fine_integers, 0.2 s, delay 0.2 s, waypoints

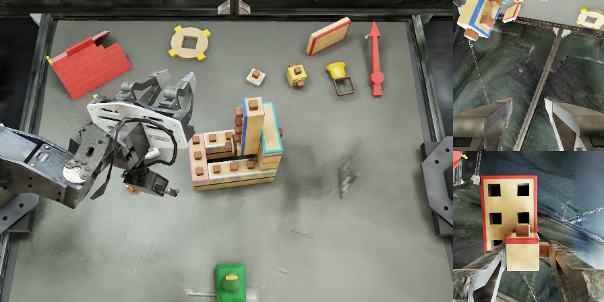R 178 -60 471, 21 96 -17, -36 24 90, 42. L 66 83 303, 82 -44 -37, 31 88 -36, 36. Camera -267 12 839, 38 0 -92, 1 -100 0
17833,-6045,47131,-2132,21234,17133,4236,6584,8303,30256,966,19971,-5844,3614

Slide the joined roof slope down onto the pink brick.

17314,-3549,43131,-2265,21727,16955,0,6629,8299,30312,1086,19955,-5719,3584
